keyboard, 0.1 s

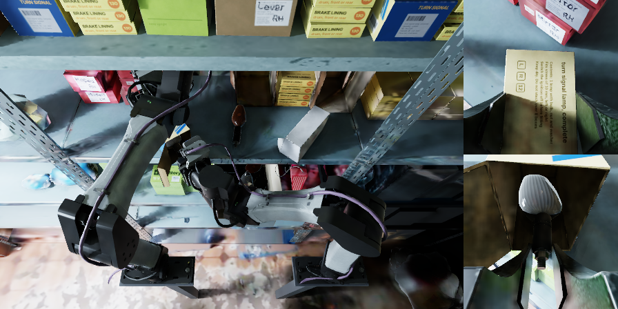R -129 653 389, -58 7 81, 81 -1 58, 22. L -206 579 495, -54 51 68, 78 0 62, 72. Camera 679, 1 85 52, 100 -1 0

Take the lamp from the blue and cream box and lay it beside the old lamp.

R> d1 x22 L> x40
